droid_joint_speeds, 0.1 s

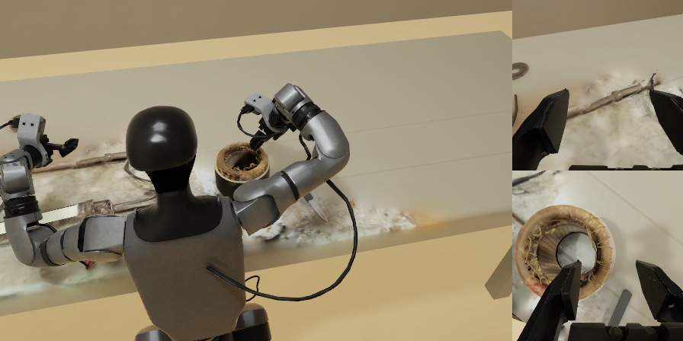R joints -84 -87 48 -4 69 76 39, 303 -212 133, 37 31 -87, 62 -78 -2, 56. L joints -34 61 28 -5 -32 64 -42, 367 272 163, 87 -37 -31, -39 -92 2, 80. Camera -527 -25 853, 70 -15 -70, -20 -98 1

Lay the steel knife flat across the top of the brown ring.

[-0.10, -0.30, 0.05, -0.12, 0.03, 0.40, 0.12, 0.29, 0.00, 0.00, 0.00, 0.00, 0.00, 0.00, 0.00, 0.00]
